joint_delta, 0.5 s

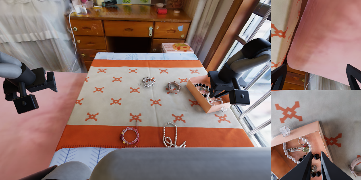R joints -75 78 -72 -112 -29 -55 -60, 372 -247 82, 0 0 -100, 12 99 1, 14. L joints 59 91 96 -111 14 -65 -99, 361 400 106, 23 10 -97, -43 90 -1, 89. Torso joints 455. Base. Camera 65 61 438, 69 -1 -73, -1 -100 0

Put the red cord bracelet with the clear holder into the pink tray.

R475483458398531603454505 B500500500
